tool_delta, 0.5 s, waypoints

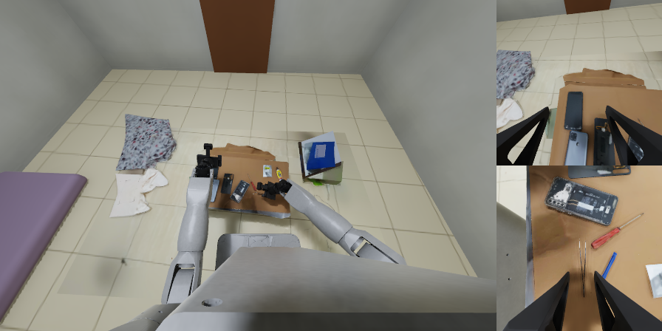R 99 904 268, -49 87 9, 18 0 98, 39. L -226 724 440, -6 63 78, 99 11 -1, 89. Base. Camera 958, 0 89 47, 100 0 0

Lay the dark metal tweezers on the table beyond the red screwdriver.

R491507523501500499501 L500500500500500500500 B500500500
